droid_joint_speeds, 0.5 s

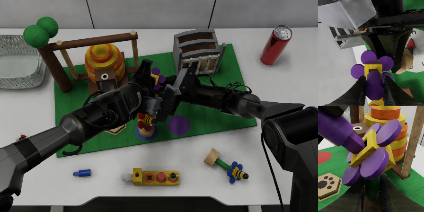R joints 19 127 -65 -64 -58 28, 407 12 124, 32 92 -22, 95 -33 1, 15. L joints -44 98 -68 39 26 40, 374 23 197, 65 -26 -71, -66 27 -70, 17. Camera -1 -8 889, 41 1 -91, 2 -100 0

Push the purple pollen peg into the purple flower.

[0.00, 0.00, 0.00, 0.00, 0.00, 0.00, 1.00, 0.03, 0.08, -0.03, 0.04, -0.06, -0.03, 1.00]
